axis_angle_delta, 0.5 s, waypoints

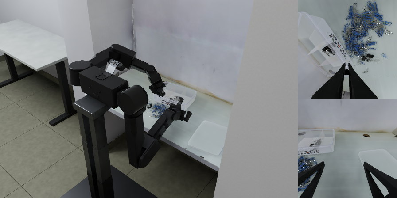R 443 -231 120, 93 0 -36, 0 -100 1, 99. L 497 13 113, 31 -4 -95, -85 43 -30, 10. Camera -818 -1002 1214, 63 53 -56, 65 -76 0

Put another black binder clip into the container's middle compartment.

right gripper: 9.9
left position: 12.5 -2.7 1.2; rotation: -0.44 -0.46 0.77 34.1; gripper: 0.0
